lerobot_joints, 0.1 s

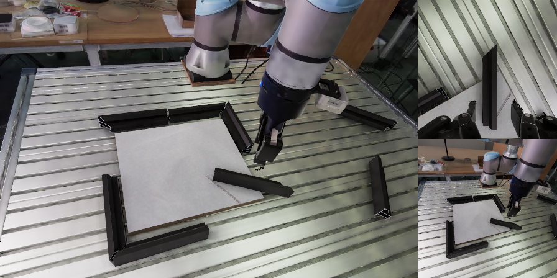R joints 67 -85 117 -122 -90 97, 480 -58 135, 0 0 -100, 88 -48 0, 48. Camera 744 -295 494, -63 30 -72, 30 95 13
{"j1.pos": 67.1, "j2.pos": -84.7, "j3.pos": 117.3, "j4.pos": -122.2, "j5.pos": -90.2, "j6.pos": 96.5, "grip.pos": 55}

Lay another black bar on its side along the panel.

{"j1.pos": 67.4, "j2.pos": -82.8, "j3.pos": 118.7, "j4.pos": -125.6, "j5.pos": -90.2, "j6.pos": 96.8, "grip.pos": 55}
